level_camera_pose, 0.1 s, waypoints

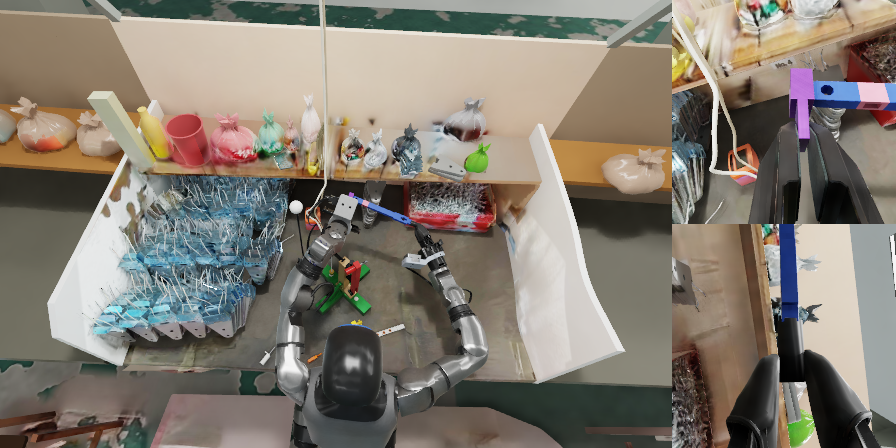R 245 853 562, -38 -24 89, 10 -97 -22, 15. L 36 815 609, 23 34 91, 93 19 -30, 6. Camera 1120, 0 83 56, 100 -1 0
R561713390462476589510403478015 L509704402523534591593519470006

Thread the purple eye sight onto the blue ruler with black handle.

R561713390461476589510403478000 L510704402522533592594518470000
